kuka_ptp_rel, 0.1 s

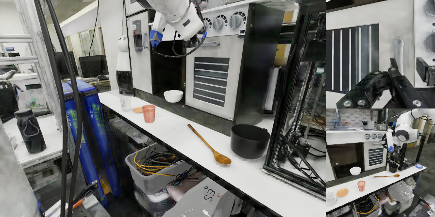R joints 2 -8 5 -123 125 173 -32, 657 33 417, 92 20 -35, 36 -2 93, 34. Camera 63 -335 384, 67 65 -35, 69 -73 -3

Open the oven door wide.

PTP_REL {A1 -0.09, A2 0.20, A3 -0.01, A4 0.19, A5 0.86, A6 -0.02, A7 -0.92}
GRIP(33.7)
